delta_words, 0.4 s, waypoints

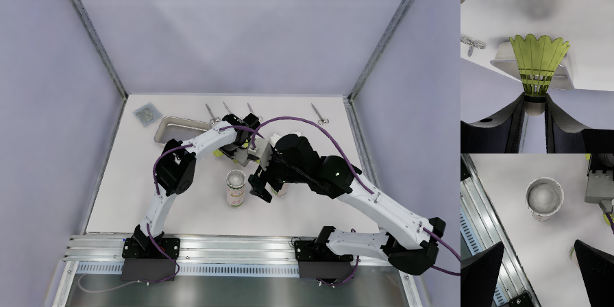R 79 685 323, -69 65 32, 43 1 90, 84. L -65 853 568, -31 88 35, -53 14 -84, 20. Camera 963, -1 86 52, 100 1 0

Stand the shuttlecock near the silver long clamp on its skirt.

R left 1 tipaway 0 L down 14 near 21 tipnear 1 cw 7 tipleft 12 open 1
